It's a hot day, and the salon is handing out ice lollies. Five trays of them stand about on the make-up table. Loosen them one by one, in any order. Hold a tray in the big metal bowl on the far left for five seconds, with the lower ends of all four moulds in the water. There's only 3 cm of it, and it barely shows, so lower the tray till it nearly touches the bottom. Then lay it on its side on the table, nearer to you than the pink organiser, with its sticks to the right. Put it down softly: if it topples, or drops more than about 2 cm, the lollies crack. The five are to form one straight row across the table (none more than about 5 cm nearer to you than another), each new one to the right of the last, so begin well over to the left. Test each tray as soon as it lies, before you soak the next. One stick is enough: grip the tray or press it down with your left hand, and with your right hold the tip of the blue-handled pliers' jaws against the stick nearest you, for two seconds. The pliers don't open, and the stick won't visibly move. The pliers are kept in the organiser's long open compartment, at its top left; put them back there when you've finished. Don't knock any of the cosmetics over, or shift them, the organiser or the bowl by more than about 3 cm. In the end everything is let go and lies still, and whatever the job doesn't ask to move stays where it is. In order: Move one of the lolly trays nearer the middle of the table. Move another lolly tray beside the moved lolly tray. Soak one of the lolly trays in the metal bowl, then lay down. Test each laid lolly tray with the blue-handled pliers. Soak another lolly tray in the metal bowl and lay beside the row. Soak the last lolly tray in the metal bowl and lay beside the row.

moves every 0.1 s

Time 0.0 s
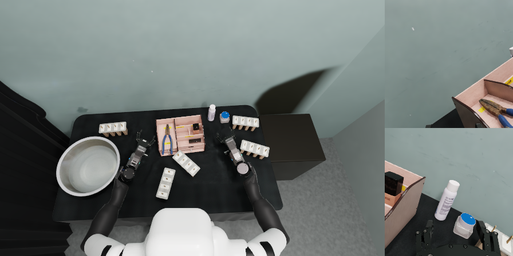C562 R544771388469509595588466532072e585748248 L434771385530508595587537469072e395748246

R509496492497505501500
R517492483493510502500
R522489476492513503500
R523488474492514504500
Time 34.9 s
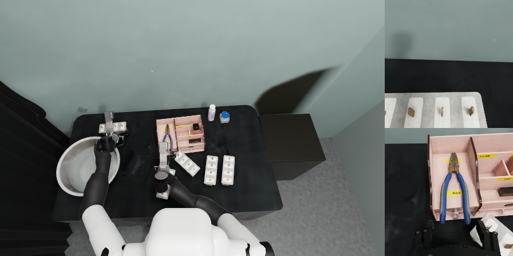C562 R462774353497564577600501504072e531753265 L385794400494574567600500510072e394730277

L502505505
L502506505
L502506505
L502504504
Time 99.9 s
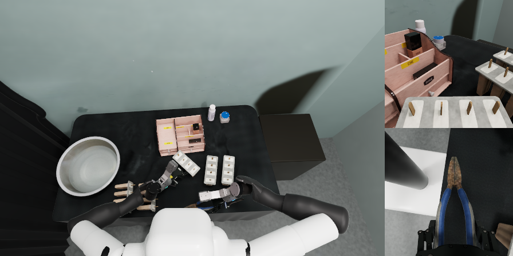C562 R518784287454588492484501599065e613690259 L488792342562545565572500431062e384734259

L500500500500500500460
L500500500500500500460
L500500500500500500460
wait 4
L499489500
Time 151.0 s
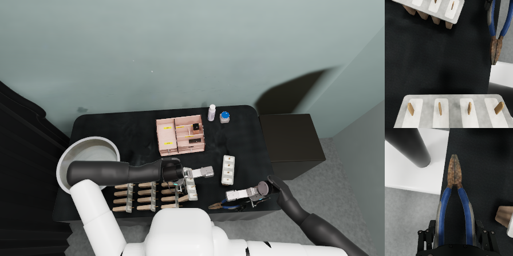C562 R551784288459591493484501599065e618691231 L488769306512599503517501402062e405677297

L520528491498508506490e546491519
L519529491499508506490e547489515
L515530496501507507490
L514527494499506506490
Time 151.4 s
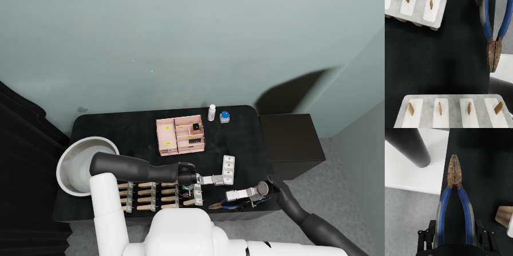C562 R551784288459591493484501599065e618691231 L496780303505600501507500400062e422676303

L508526495499505504490e533499506
L503524496500503503490e527494503
L497521500501502504490
L499515500
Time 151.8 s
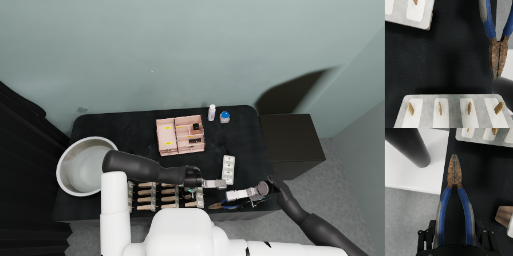C562 R551784288459591493484501599065e618691231 L498788302502600500504500400062e431676304

L498512498
L497511498e508498500
L496511499e508496500
L495509501
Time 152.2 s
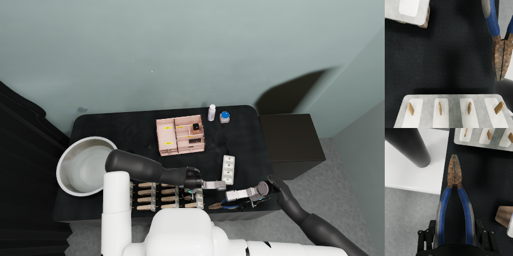C562 R551784288459591493484501599065e618691231 L498792302502600500504500400062e433677305

L496509501
L497509499
L497509498
L497506499
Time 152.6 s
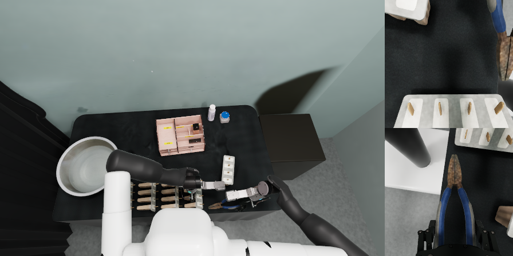C562 R551784288459591493484501599065e618691231 L497794302502600500504500400062e433678305

L498503499
L498502499
L498502499
L498502499
L498502499
hold
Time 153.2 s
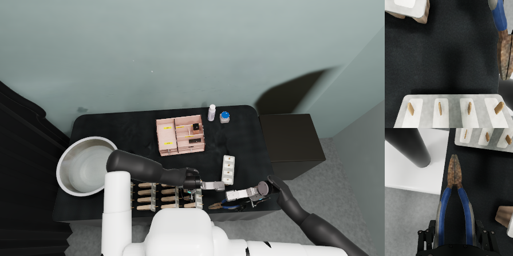C562 R551784288459591493484501599065e618691231 L497795302501600500504500400062e434678305

hold
L500503500
L501505500
L503505500
L505505500
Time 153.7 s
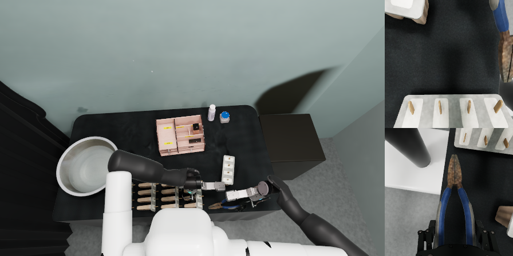C562 R551784288459591493484501599065e618691231 L497796302501600500503500400062e435679305

L504504500
L503505500
L503506500
L502506500
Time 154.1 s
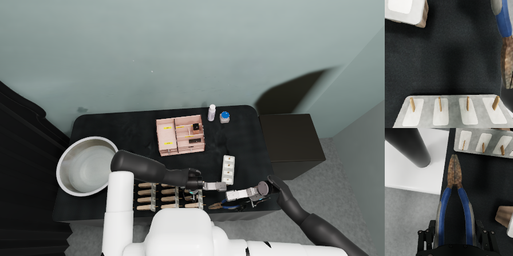C562 R551784288459591493484501599065e618691231 L499798302501600500503500400062e436681305

L500506499
L500506499
L500505500
L500504500
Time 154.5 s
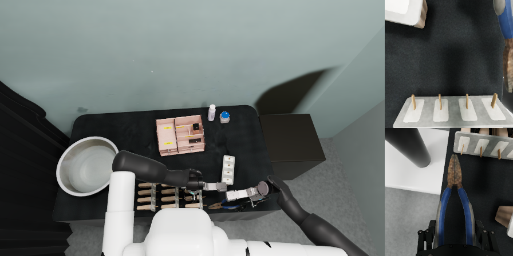C562 R551784288459591493484501599065e618691231 L500800302501600500503500400062e437682306

L499504500e497507501
L499504500e496508501
L500504500
L500504500
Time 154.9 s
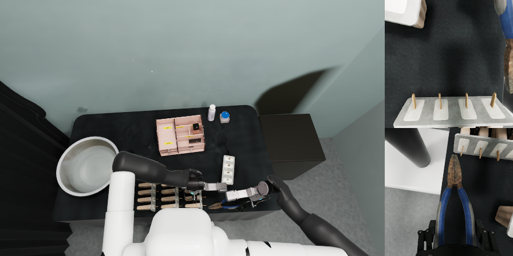C562 R551784288459591493484501599065e618691231 L500800302501600500503500400062e437684306

L500500500
hold
hold
hold
L500501500
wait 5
R495501503
R491502506
R490503507
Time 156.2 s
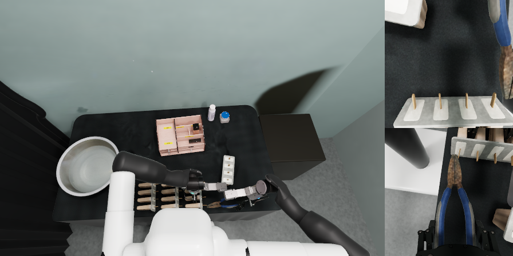C562 R549784290458591493484500599065e618691234 L500800302501600500503500400062e437684306

R492504506
R493504505
R495503502
R497505500
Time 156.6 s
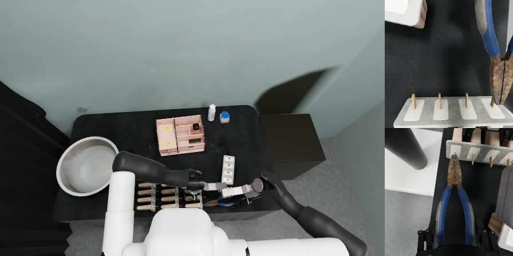C562 R546786292458591493484500599065e618690239 L500800302501600500503500400062e437684306

R498507500
R499508499
R500507499
R500505498
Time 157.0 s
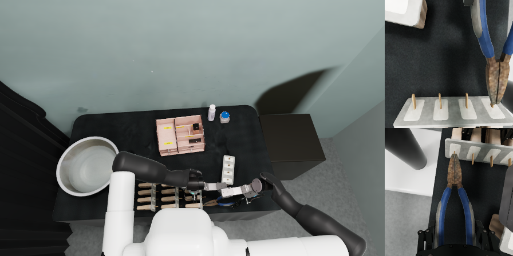C562 R546788293458591493484500599065e618690241 L500800302501600500503500400062e437684306

R500503498
R500502498
R500501499
R500501499
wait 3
R501501499500500499508
hold
